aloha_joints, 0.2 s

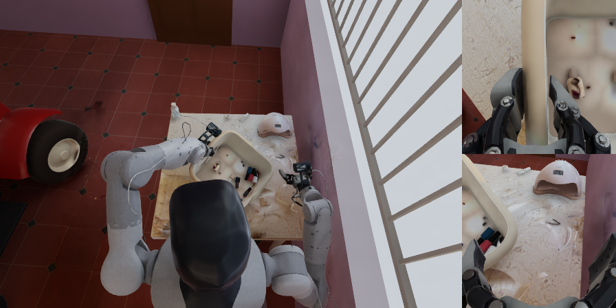R joints -106 -59 119 -127 -43 -14 48, 458 -349 201, 94 24 -25, 24 -97 -1, 126. L joints 143 86 -120 -89 -50 7 -11, 568 39 180, 57 -26 -78, -60 -78 -18, 27. Camera -101 -44 1213, 52 -2 -85, 1 -100 2
[2.489, 1.506, -2.087, -1.555, -0.876, 0.117, -0.191, 0.21, -1.854, -1.037, 2.073, -2.216, -0.757, -0.249, 0.829, 1.00]

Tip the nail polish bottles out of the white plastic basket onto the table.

[2.538, 1.518, -2.076, -1.402, -0.778, -0.003, -0.238, 0.00, -1.854, -1.037, 2.073, -2.216, -0.757, -0.249, 0.829, 1.00]
